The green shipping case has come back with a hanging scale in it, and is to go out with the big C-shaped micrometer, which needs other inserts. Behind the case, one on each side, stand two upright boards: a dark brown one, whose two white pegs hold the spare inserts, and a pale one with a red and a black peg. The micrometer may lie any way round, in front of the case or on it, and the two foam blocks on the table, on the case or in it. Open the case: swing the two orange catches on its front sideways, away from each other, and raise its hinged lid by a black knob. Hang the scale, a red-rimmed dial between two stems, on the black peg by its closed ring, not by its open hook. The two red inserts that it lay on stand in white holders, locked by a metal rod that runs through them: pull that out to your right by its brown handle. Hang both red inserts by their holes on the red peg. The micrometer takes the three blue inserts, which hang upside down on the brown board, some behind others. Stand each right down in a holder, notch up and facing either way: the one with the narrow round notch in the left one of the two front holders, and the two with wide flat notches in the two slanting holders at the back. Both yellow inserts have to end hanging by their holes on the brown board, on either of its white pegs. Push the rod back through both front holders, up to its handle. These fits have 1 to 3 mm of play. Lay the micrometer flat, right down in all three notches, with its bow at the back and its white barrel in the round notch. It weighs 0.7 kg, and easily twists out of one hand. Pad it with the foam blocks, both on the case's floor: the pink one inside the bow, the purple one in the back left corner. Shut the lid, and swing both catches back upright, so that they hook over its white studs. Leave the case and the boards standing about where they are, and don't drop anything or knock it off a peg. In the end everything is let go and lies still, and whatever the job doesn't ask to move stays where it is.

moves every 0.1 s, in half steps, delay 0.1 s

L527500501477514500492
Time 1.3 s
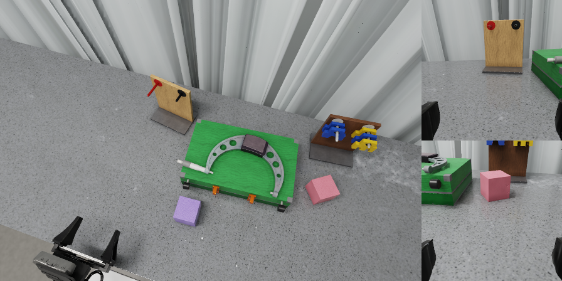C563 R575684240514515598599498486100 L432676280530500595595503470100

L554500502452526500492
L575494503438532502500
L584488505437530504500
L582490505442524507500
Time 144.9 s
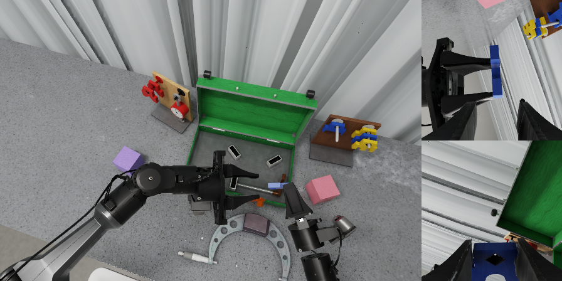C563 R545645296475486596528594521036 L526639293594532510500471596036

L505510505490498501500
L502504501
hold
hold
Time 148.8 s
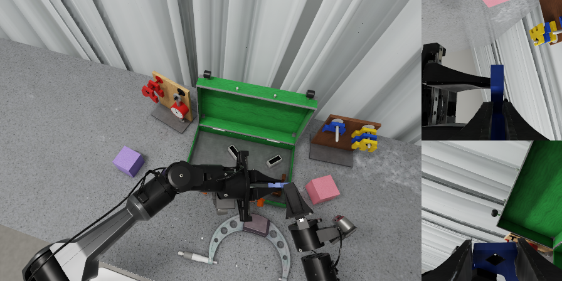C563 R545645296475486596528594521036 L539644295595531508500476597009

R498500501500500500512
hold
hold
hold
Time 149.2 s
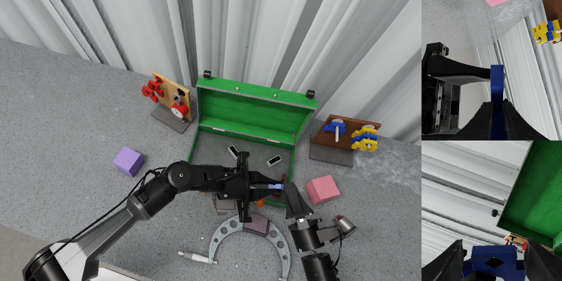C563 R545645296475486596528594521051 L539644294595531507501476597009

hold
hold
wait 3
R510506475 L482514511524504514491
R517512448 L464528522548508526491
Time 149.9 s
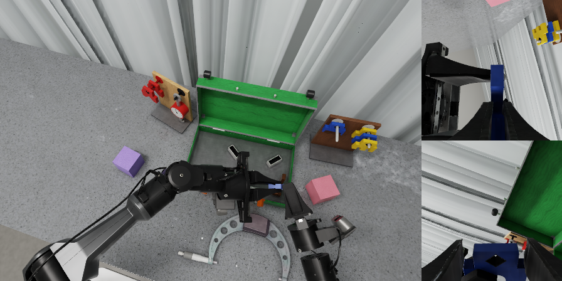C563 R545645296475486596528594521051 L538644294595532507501476597009

R539520450496506485500 L449538528569514540491
R556522469494512469500 L440538530576518546491
R568530515489518445500 L437532529579522547491
R575542550483524430500 L436528532579524549491
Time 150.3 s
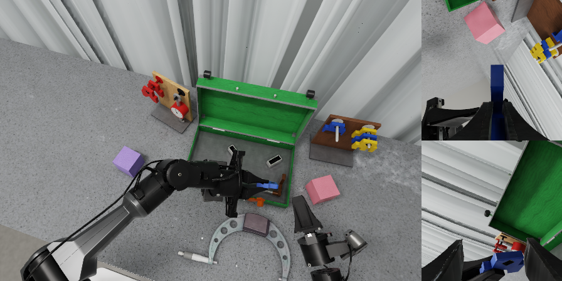C563 R551647290478490597538591518051 L532652298587548512517449584009

R582544573481528420500 L435530534578524552491
R584544583480530418500 L434530538576526552491
R586544581479530421500 L434530540575526555491
R587540576480530425500 L437530542574528559491
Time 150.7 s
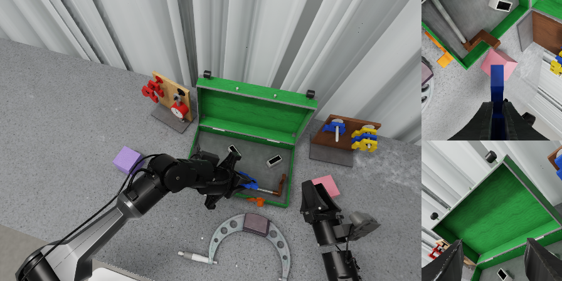C563 R563654301490506599575566504051 L522659302574565519545432558009

R583534569484528432500 L435528544572530561491
R579528564485526436500 L437526544571534564491
R577522564487526437500 L436526546567536567491
R576516567487526437500 L436526548566536569491
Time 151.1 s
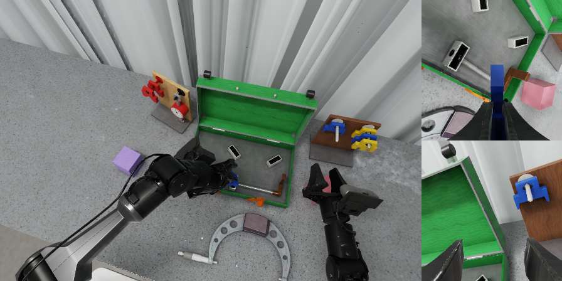C563 R576661314508516598594531487051 L513665307555578530573438527009

R565508564490520447500 L435526550565538572491
R553496558495514458500 L435530552562538577491
R533482545502508475500 L435540552557538580491
R524472535505504486500 L438546554553538581491
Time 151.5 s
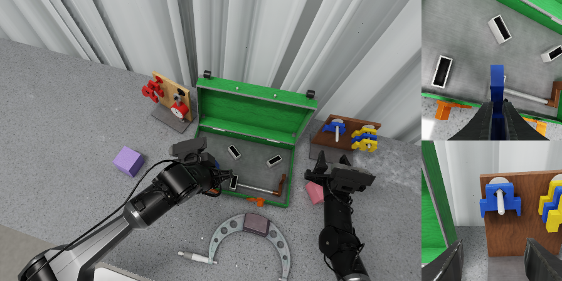C563 R585668325522521595597503477051 L504670311535584542593462498009

R515466517507502494500 L449552549543532567491
R509464504508502498500 L459554542535526553491
R507464496508500498500 L474544536528520534491
R505466495506500498500 L486532535525516522491
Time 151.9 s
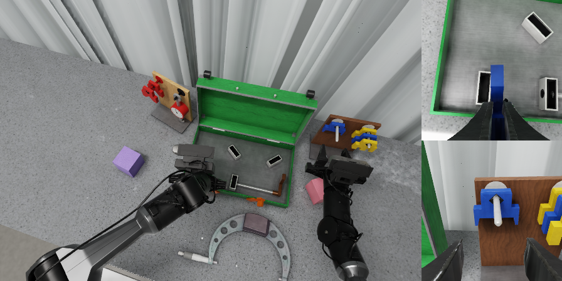C563 R587668329524520595597500475051 L498679313518585549598489484009

R505464495508500498500 L494514531523514517491
R505464495508500498500 L493500529521512515491
R503468495506500498500 L493494527520512513491
R501472496 L493492527520512513491
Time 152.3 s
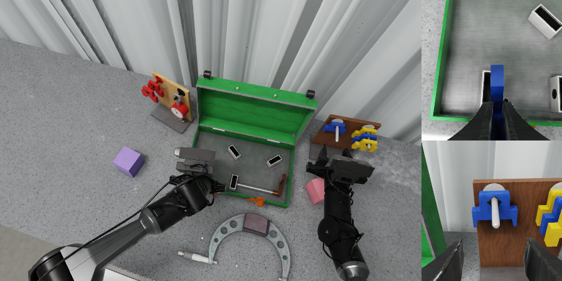C563 R588667329525519595597500475051 L497684314516585550598493482009

R499480496 L493492527519512516491
R499492498 L491490527519512516491
L492490525518512514491
R500504500 L494490522515510510491
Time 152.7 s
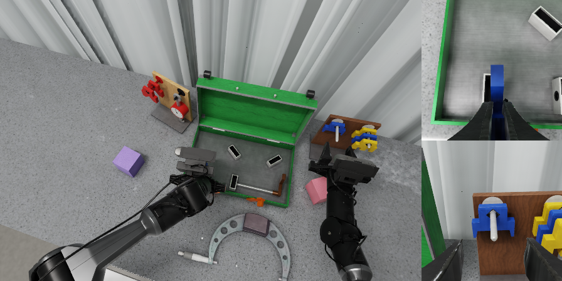C563 R588663328525517595597501475051 L497684315515584553598495479009

R498504501 L494492516511506510491
R498504501 L494494510506502507491
L495498505
L497498503
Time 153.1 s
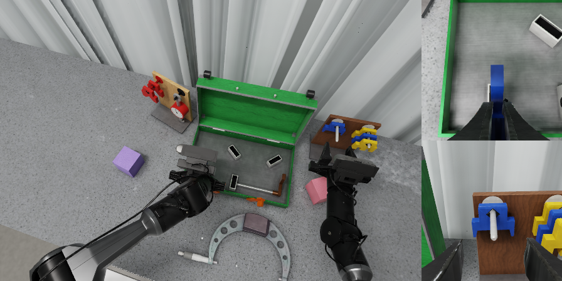C563 R588664328525517595597500475051 L496683317514582556597500476009

hold
hold
R502500516 L498506501
R506498531 L500514500
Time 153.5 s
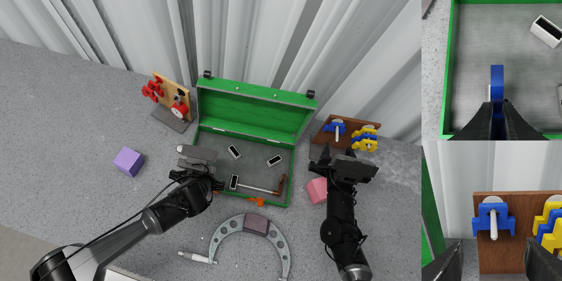C563 R588663329524517595597500475051 L496683317514581557597500476009

R511498543502500499500 L500520500
R514504544 L499524498
R514506546 L502522499
R512504546 L504516499
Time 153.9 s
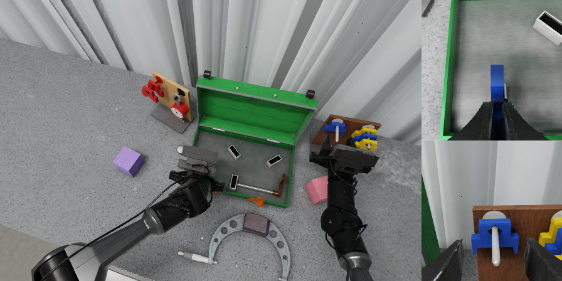C563 R589662335524516596597500476051 L496685317513582557597502476009

R511502543 L504510499
R513504540 L501506498
R513504532 L501506498
R511504524 L501506498
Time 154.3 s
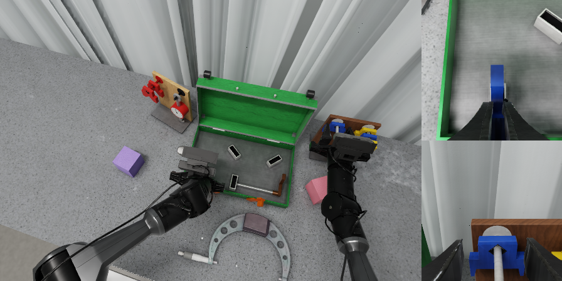C563 R591663343524516596597499476051 L496687317513582557597502476009

R508504514
R505500511
R503498505
R502496501
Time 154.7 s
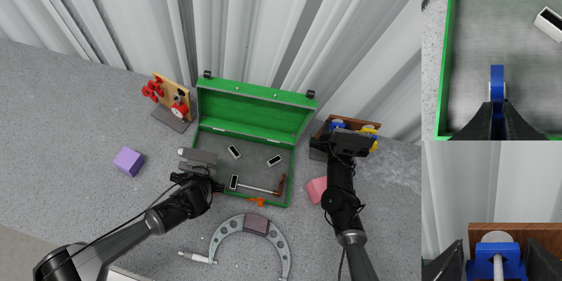C563 R591664346524517596597498476051 L496687317513582556597501476009

R504494499
R503494497
R503494497
R501494498
R501496498
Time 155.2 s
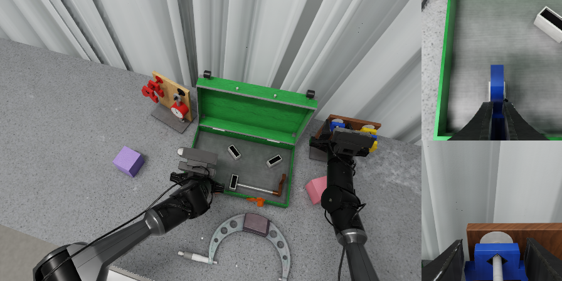C563 R592664346524517596597499476051 L496687317513582556597501476009

R501494498
R499494498
R499496498
R499496498
R500496500
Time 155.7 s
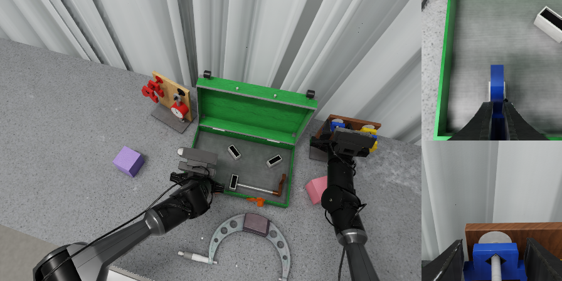C563 R592664346524517596597500475051 L496687317513582556597501476010

hold
hold
hold
R500500500502498499469 L500506500
R500500500502498499469 L500514500
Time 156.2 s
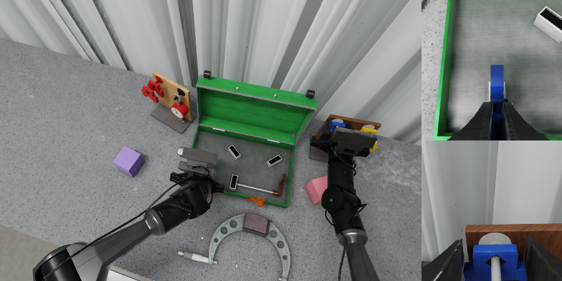C563 R592664346524516596597500475045 L496688317513582556597501476010

R500500500500500500482 L501520502
R498502501499500498485 L502522501
R498502501499500498485 L502524501
R498502501500500500485 L502532499
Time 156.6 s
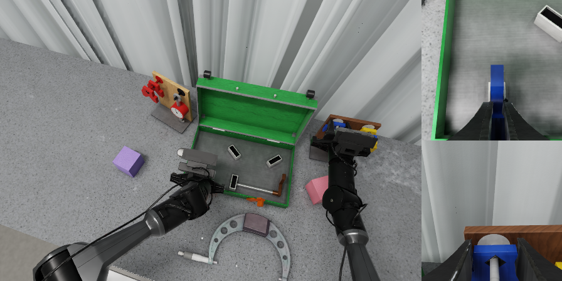C563 R592663346524516596597500476036 L496689318514581557597500476010

R494502485 L500534500
R490502472 L499534498
R490502461 L499526498
R489502459 L499522498
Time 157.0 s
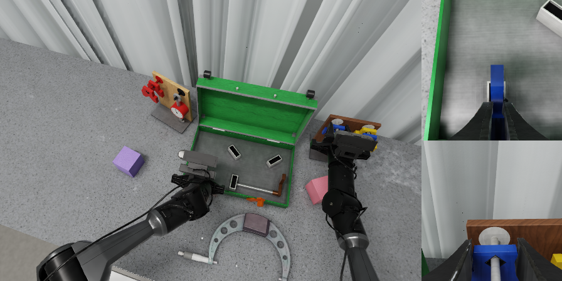C563 R591664343524517596597500476036 L497692318514581558597500476010

R489502459 L499516498
R489502459 L499514498
R489502459 L499514496
R489502459 L499514496
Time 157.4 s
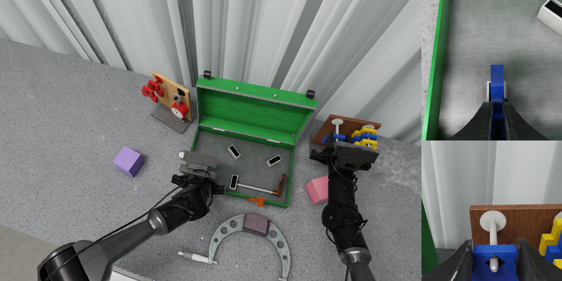C563 R590663336524517596597500476036 L497693318514580558597500476010

R486502454500500500490 L499512496
R484502446 L499514496
R484502455 L499512496
R488502464 L499508496
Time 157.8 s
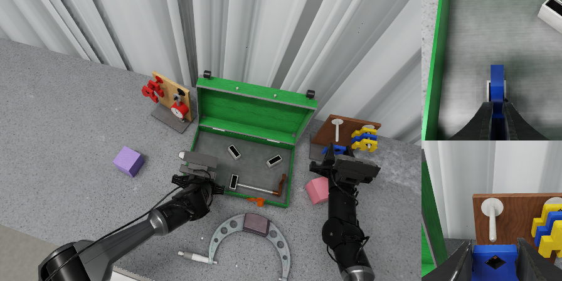C563 R588662327524517596597500476036 L497694318514581558597500476010

R493506481 L499508496
R497510495 L499508496
R499512502 L499506498
R499512504 L499506498
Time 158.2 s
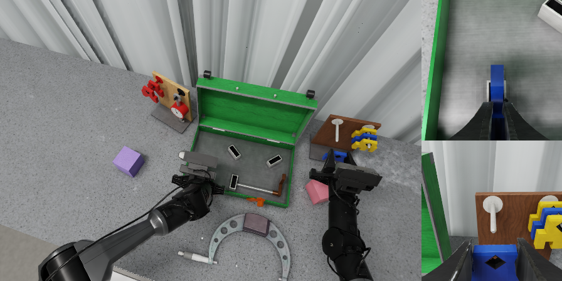C563 R587661323524516596597499476036 L497694318514581558597500476010

R499514504 L498506499
R499514504 L499506498
R499514504 L499506498
R499512504 L499506498
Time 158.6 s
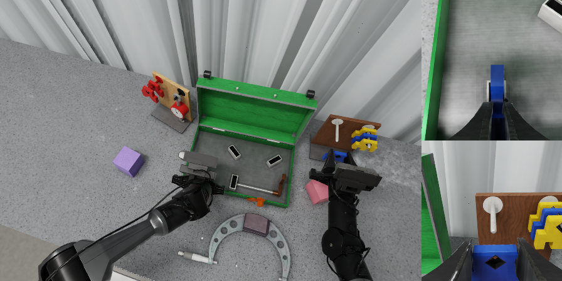C563 R587661323524516596597500476036 L497694318514581558597500476010

R499512504 L499506498
R501508502 L499504498
R501504502 L499504498
L499504498
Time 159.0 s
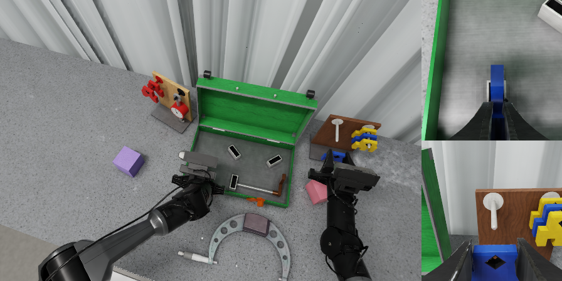C563 R586663323524516596597500476036 L497694318514581558597500476010

L499504498
L499504498
L499504498
R459492480507490525490 L499504498498502501517
R417484460514480552490 L499502498498502501517
R386476444519472570490 L499502498500500500512
R372468439522468575490 L501486504
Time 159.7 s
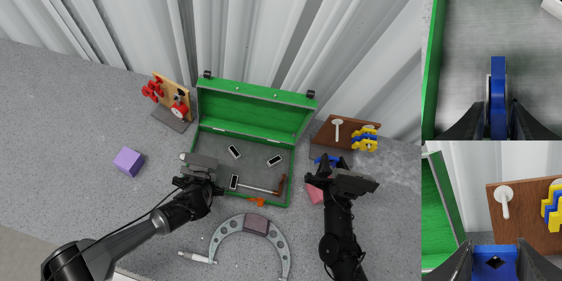C563 R580663319517517597596518480036 L497696317513582555597501476024

R372466439522470577490 L501482504
R374468440523470579490 L499482504
R388472445521472571490 L499460504
R400474450519476565490 L499440504
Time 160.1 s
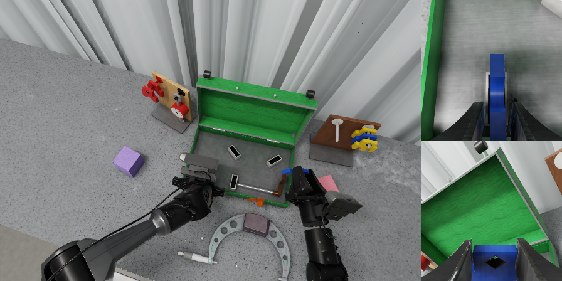C563 R558659310495507600580560499036 L497697317513582555597501476025

R424480462515482550490 L498418499
R445484471510486539490 L494404493
R473492484506494521490 L497400482496494486500
R490496494503498510490 L502402475489486474500
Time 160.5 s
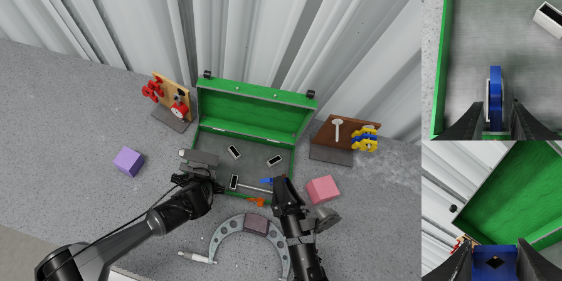C563 R545655304485497599562578512036 L497689317513582556597501476025

L514418474477474454500
L521432478470466442500
L526444483462460434500
L529446484459456430500
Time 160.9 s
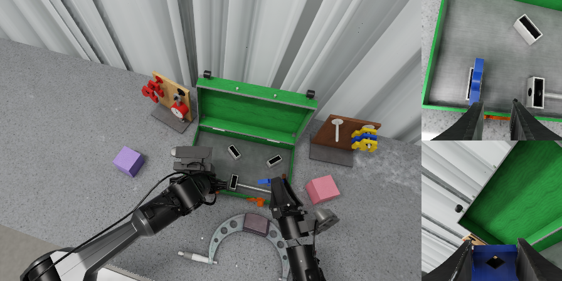C563 R543655303484496599558580513036 L500676311525585547597477491025

L533444483456456429500
R502504499 L537440482454458429500
R500504500 L541436483452458428500
R500504500 L543434484450458428500
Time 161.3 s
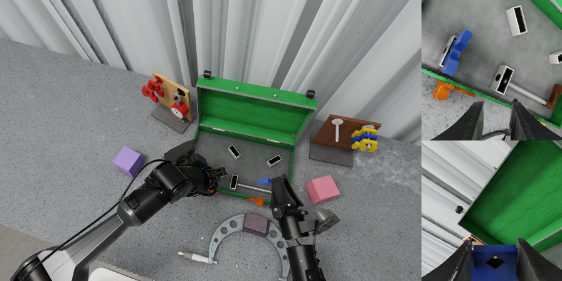C563 R543655303484495599558580513036 L503672308542584534583449524025

L547430483448458429500
L548428485446456428500
L549428483442458429500
L547428483438458430500
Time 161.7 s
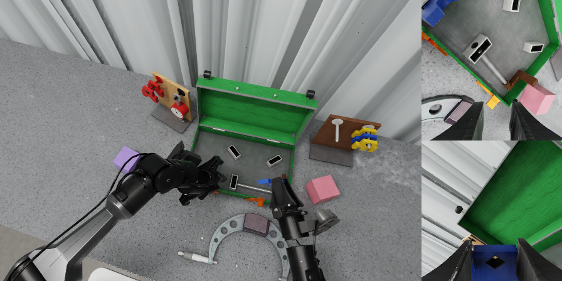C563 R543655303484495599558580513036 L508667305558578523560440552025

L547428483433460433500
L547424483431460434500
L547424483427462435500
L550424485425462435500
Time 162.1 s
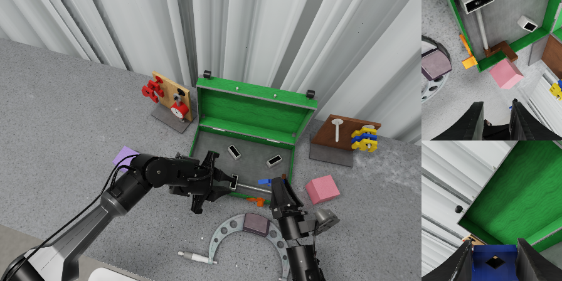C563 R543655303484495599558580513036 L514662301574565514530449581025

L551430489433468443500
L550438495443474451500
L548452500464482464500
L547468504474488474500
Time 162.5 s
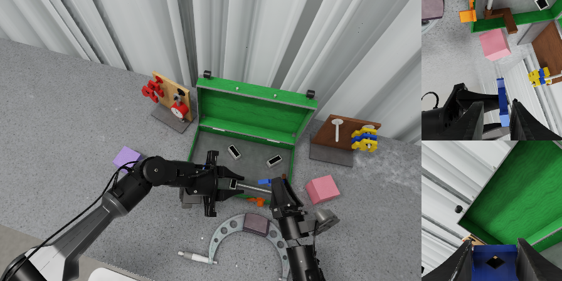C563 R543655303484495599558580513036 L520657299586550509506472596025

L536476505480492480500
L526470503483494482500
L518462504485494481500
L515458502487494481500
